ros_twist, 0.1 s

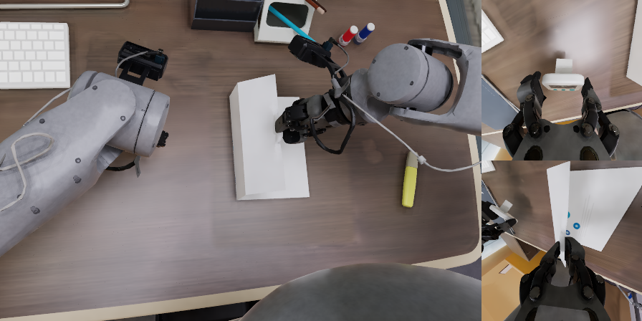R 362 -61 132, 2 48 -88, -1 -88 -48, 8. L 371 183 100, 20 -7 -98, -36 -93 0, 72. Camera 155 186 850, 20 -23 -95, -9 -97 21

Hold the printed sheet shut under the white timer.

right_twist: {linear: {x: 0.007, y: -0.102, z: -0.084}, angular: {x: 0.24, y: -0.10, z: 0.03}}
right_gripper: {position: 0.000}
left_twist: {linear: {x: -0.016, y: -0.144, z: -0.001}, angular: {x: 0.02, y: 0.06, z: -0.03}}
left_gripper: {position: 0.061}
